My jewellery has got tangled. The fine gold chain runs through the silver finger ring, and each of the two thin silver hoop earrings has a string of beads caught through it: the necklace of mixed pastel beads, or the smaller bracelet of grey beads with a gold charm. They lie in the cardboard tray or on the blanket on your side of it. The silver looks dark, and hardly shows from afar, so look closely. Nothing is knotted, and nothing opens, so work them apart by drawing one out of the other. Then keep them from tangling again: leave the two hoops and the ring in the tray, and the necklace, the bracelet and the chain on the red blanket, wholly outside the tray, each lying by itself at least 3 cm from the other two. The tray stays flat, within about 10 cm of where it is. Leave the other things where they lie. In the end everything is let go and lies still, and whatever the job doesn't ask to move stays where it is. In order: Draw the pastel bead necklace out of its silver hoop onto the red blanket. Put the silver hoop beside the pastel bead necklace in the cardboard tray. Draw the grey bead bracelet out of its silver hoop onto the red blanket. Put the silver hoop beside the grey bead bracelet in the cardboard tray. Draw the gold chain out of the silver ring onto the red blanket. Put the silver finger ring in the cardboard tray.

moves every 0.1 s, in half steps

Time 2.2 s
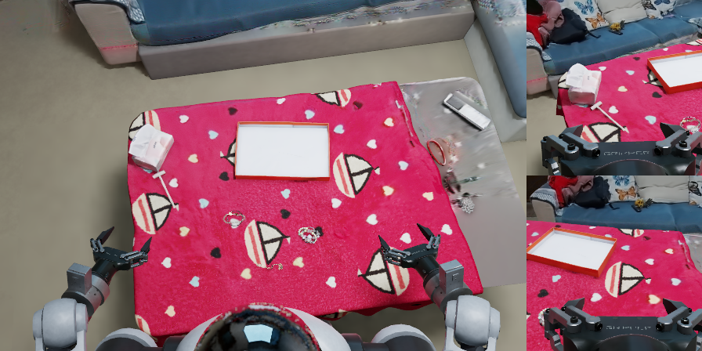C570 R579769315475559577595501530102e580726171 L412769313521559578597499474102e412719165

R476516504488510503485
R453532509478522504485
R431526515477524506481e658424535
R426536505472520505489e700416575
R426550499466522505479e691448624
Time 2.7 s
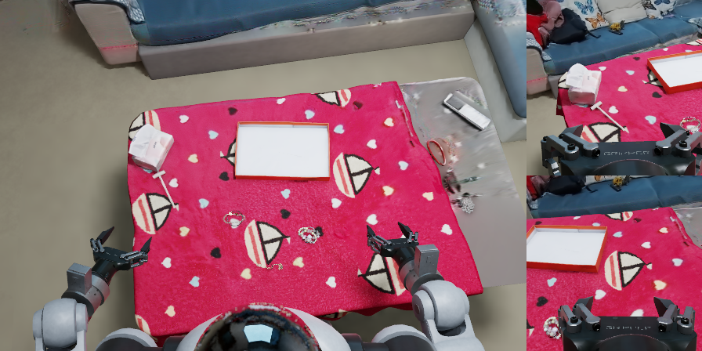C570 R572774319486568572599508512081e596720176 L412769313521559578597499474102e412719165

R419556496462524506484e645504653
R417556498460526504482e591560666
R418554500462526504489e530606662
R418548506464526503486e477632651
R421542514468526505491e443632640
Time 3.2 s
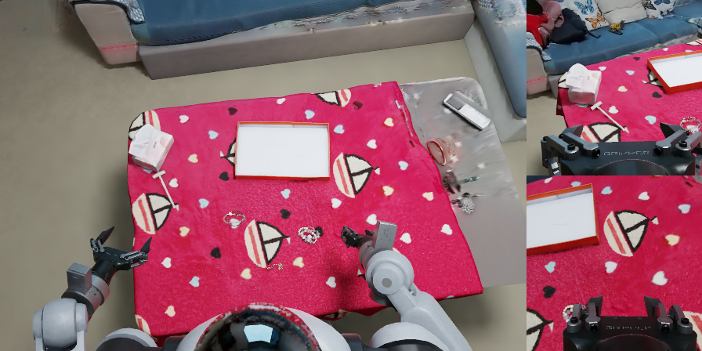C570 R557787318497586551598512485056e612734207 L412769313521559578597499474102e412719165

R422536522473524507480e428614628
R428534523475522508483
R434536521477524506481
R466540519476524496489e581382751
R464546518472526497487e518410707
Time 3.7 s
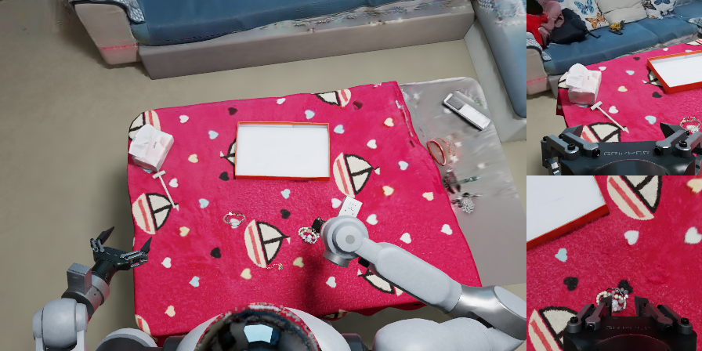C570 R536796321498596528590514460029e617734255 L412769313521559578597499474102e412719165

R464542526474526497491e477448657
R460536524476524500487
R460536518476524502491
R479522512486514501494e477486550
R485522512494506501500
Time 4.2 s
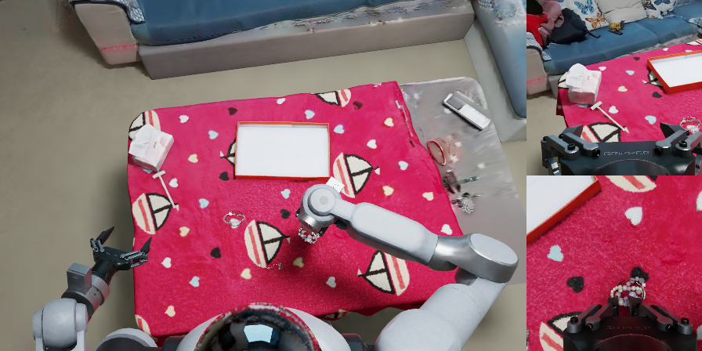C570 R527806324500600507580504440014e610727282 L412769313521559578597499474102e412719165

R487528507494506501500
R482530502494506501500e483492528
R484526502494504501500e489482531
R490518505496502498500
R492514505
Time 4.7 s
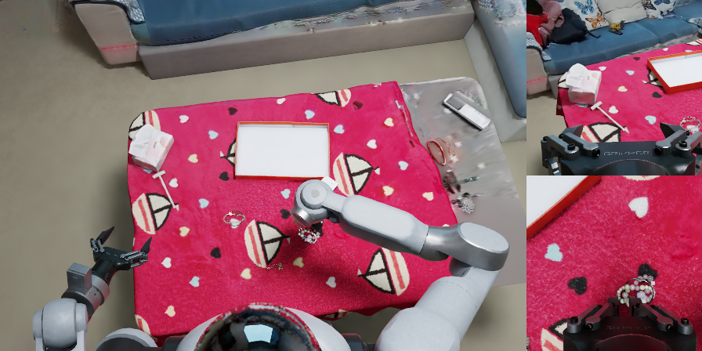C570 R524812325500600502578501437014e606725287 L412769313521559578597499474102e412719165

R492512501498502500500e496482520
R492512501498504502500e496476524
R497510506
R496510502498502498500
R492510501
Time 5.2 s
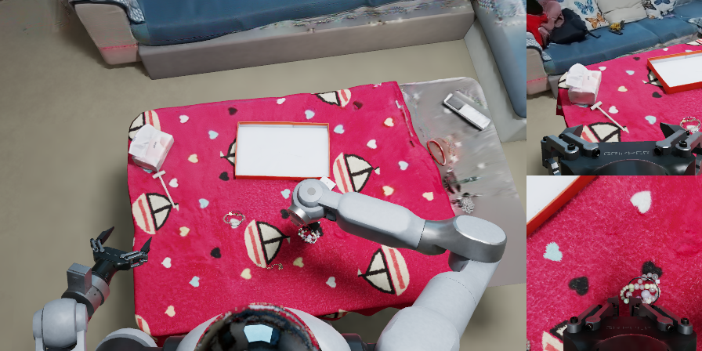C570 R522815325500600501576501435014e605723290 L412769313521559578597499474102e412719165

R494506501e495490513
Re501488510
hold
hold
hold
R498512500500504502500
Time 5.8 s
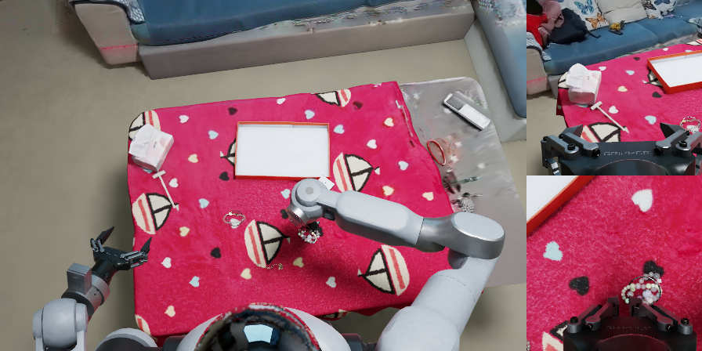C570 R522815326500600501576501435014e605723292 L412769313521559578597499474102e412719165

R496526498500508502500
R498530496498506500500
R498528496
R500522498
R502518496
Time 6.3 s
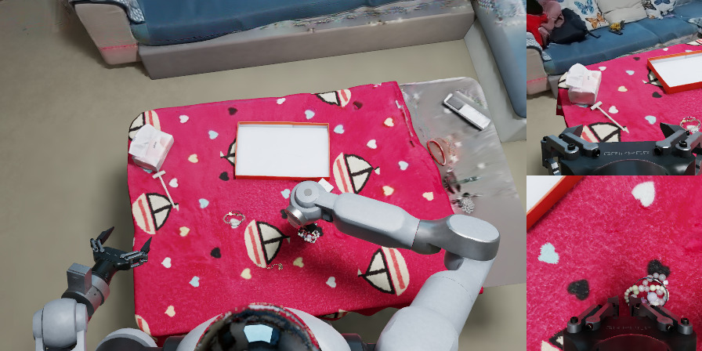C570 R521821326499600500574501432014e603725291 L412769313521559578597499474102e412719165

R502516496e497494506
R502516496e497494508
R510516495
R511512493
R510508495500500498487
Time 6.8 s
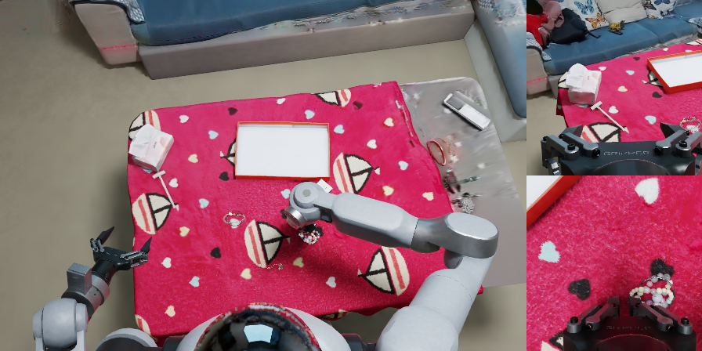C570 R520822326498600501574502432012e603724292 L412769313521559578597499474102e412719165

R508508495500500498487
R506506495498500498494
R506504495
R506486497
R506470497
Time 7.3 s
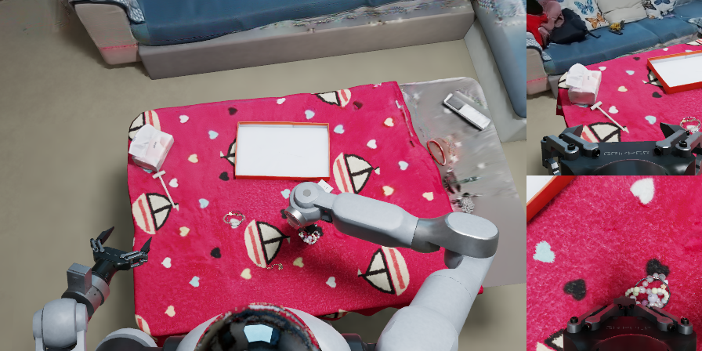C570 R521821325500600499574500432000e603723292 L412769313521559578597499474102e412719165

R500454502
R498450502
R498434502
R498420504
R497446506
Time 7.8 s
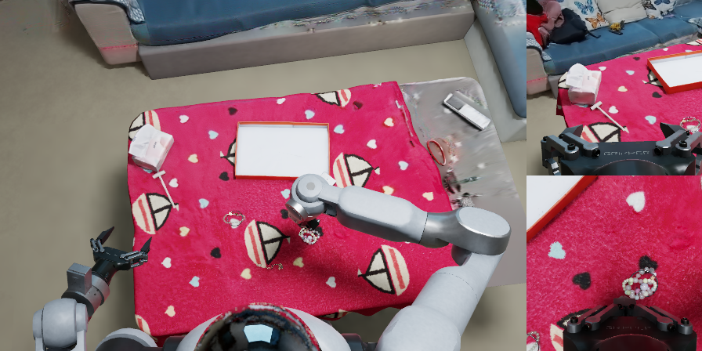C570 R521807325500600499574500432000e606718294 L412769313521559578597499474102e412719165

R498482504
R502498500
hold
R502506496500486500514
R503514494500470500509
R505518493502464500512
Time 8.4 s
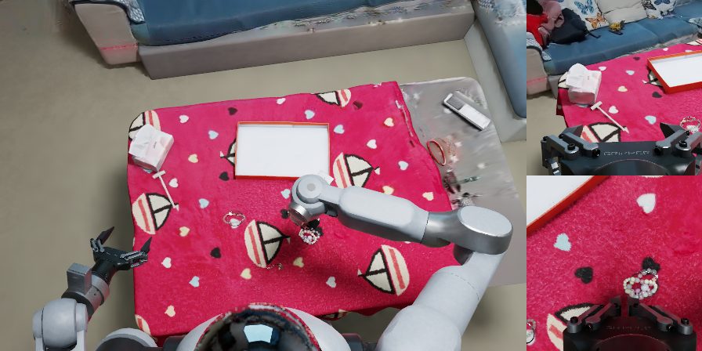C570 R521807324499600499581500441008e606717294 L412769313521559578597499474102e412719165

R505518493502466500506
R505518491500466500505
R503518494500464500500e499482512
R506518495500468498508e499480514
R506514497502474498508
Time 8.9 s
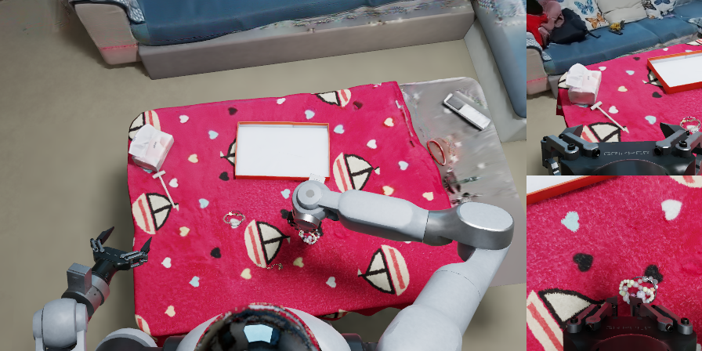C570 R522812322500600500596500471018e607714296 L412769313521559578597499474102e412719165

R500510496500478500506
R500510496500478500500
R500510498502478500500
R500510496500480500500e497484512
R498506496500484500500e497480514
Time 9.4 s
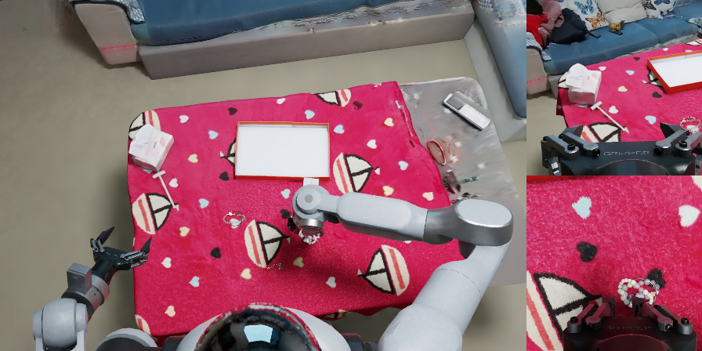C570 R522815321500600500599500489022e606713297 L412769313521559578597499474102e412719165

R500502502500492500500
hold
hold
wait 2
R498508502
R498518502
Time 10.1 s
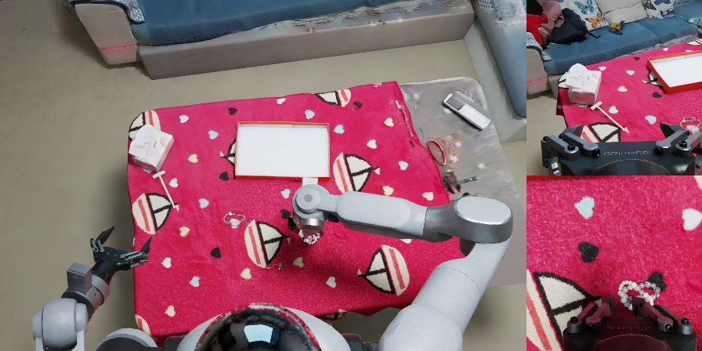C570 R522816322500600500600500492022e606712298 L412769313521559578597499474102e412719165

R498524500
R500526498
R500522498
R502518498
R500510498
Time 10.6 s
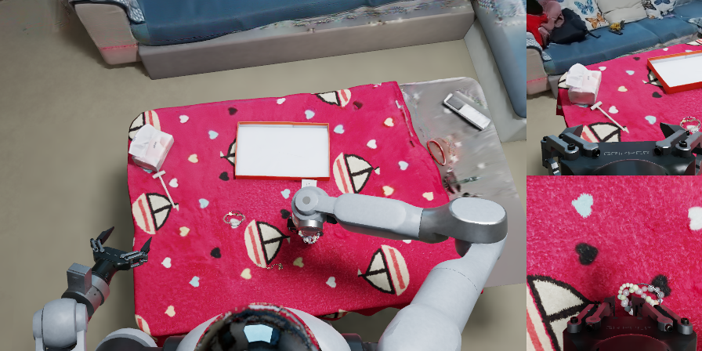C570 R522821322500600500600500492022e605713298 L412769313521559578597499474102e412719165

R500506498e497494506
R498502498500500500478e497492506
R500502500502500500478
R500502500500500500487
R500500498500500500490
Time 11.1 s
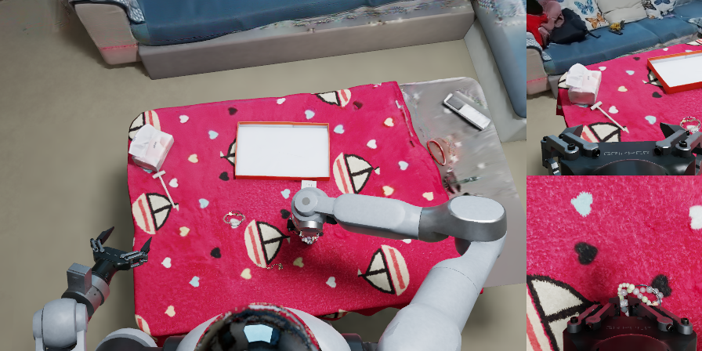C570 R522821322500600500600500492011e604713299 L412769313521559578597499474102e412719165

R500500500500500500490
R500500500500500500490
R500490498501500506490
R500480500501500512490
R502470502502500522490
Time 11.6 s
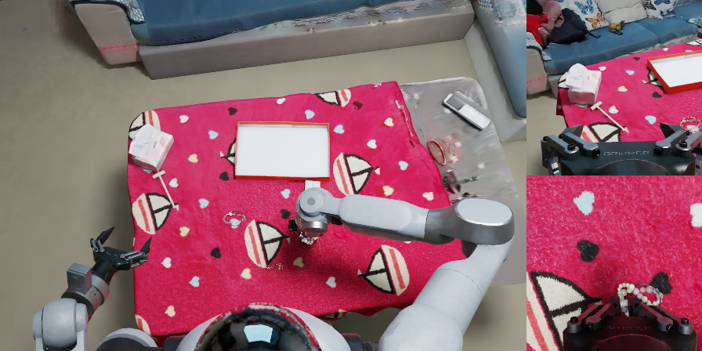C570 R522820321496600500600504492011e607712297 L412769313521559578597499474102e412719165

R500462504503500530490
R506458503503502532490
R506456503503502532490
R506458501503500530490
R506460499503500528490
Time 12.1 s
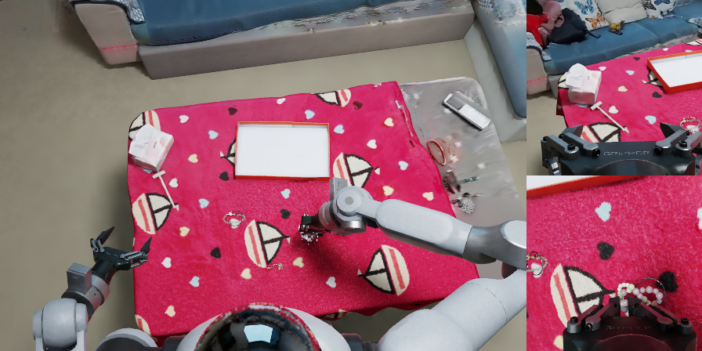C570 R521809321465594502593535493011e622704282 L412769313521559578597499474102e412719165

R504464500502502522490
R506470501502502516490
R502482502501500508490
R502494502
hold
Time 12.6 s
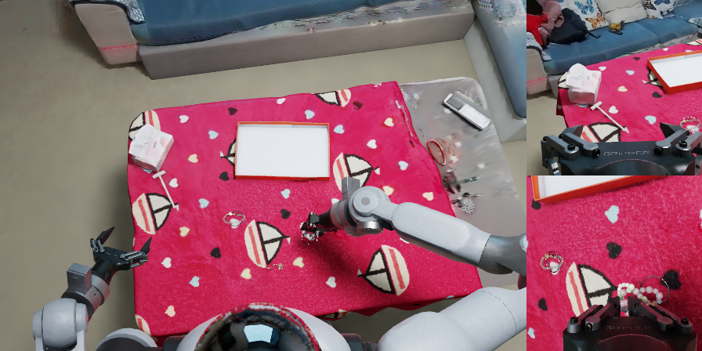C570 R522804321456590503590544493011e626701278 L412769313521559578597499474102e412719165

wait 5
R500498522501500486490
R498498542499500470490
R487492555499498466490
R491494557499500464490
R493498555499500464490
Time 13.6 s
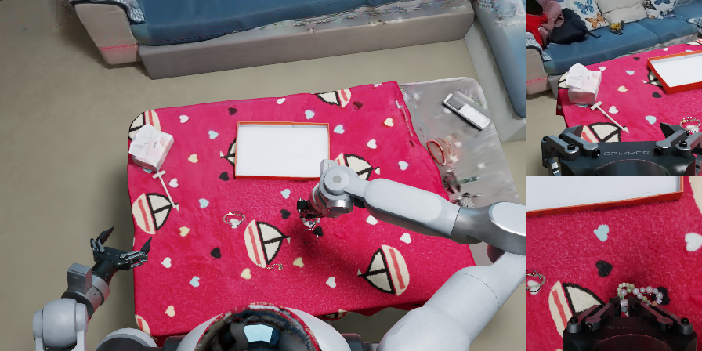C570 R522804330480598501598520491010e616703292 L412769313521559578597499474102e412719165

R493500547499498464490
R491520551499500474490e429524555
R488536557501500486490e441530536
R496534537499502492490
R494534517
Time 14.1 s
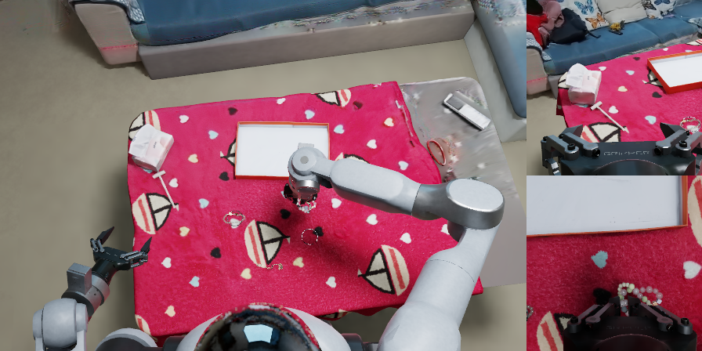C570 R519808342500600501600501492010e599707305 L412769313521559578597499474102e412719165

R490542505
R490542499
R490534501
R494522501
R496520498
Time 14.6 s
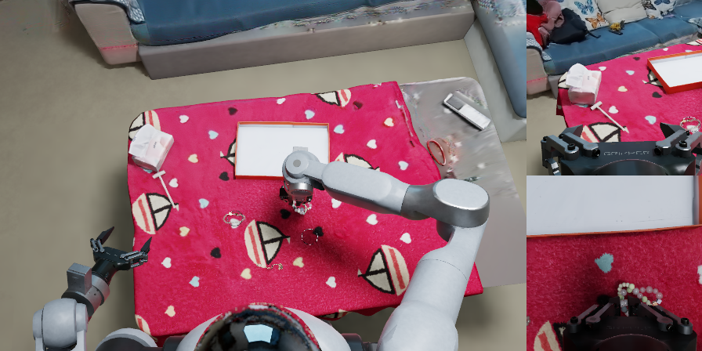C570 R517815343500600500600500492010e595711306 L412769313521559578597499474102e412719165

R496518500
R496518498
R496516500
R498516498
R498516498
